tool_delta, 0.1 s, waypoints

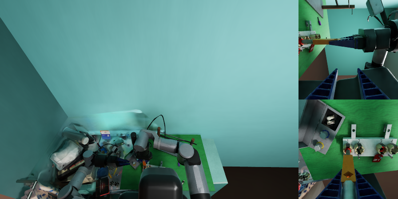R -55 1053 411, 0 100 0, 99 0 -14, 22. L -163 1008 389, 100 0 -2, 0 -100 0, 40. Camera 1267, -1 71 71, 100 2 0

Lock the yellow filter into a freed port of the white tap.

R499500485500500500478 L500500499501500501499
